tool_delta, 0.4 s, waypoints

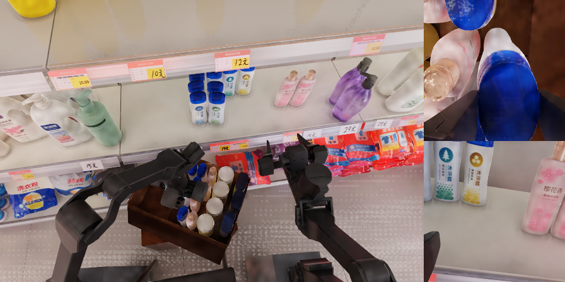R 215 639 324, -13 20 97, 97 -16 16, 86. L -100 845 231, 1 100 -4, -94 3 33, 29. Camera 781, 1 89 45, 100 -1 0

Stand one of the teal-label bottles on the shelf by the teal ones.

R501496498501500499500 L500497367508505457489
